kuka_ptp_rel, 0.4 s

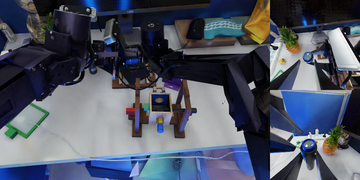R joints 16 132 95 30 -59 -8, 529 -3 182, 27 96 -8, 96 -27 -1, 31. L joints -39 116 106 -24 -22 -8, 505 6 234, 81 -18 -56, -25 -97 -6, 37. Camera 71 -12 607, 59 -15 -80, -25 -97 0

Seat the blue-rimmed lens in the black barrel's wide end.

R: GRIP(0.0)
L: PTP_REL {A1 0.86, A2 3.23, A3 3.25, A4 0.13, A5 0.87, A6 0.98}
L: GRIP(38.4)
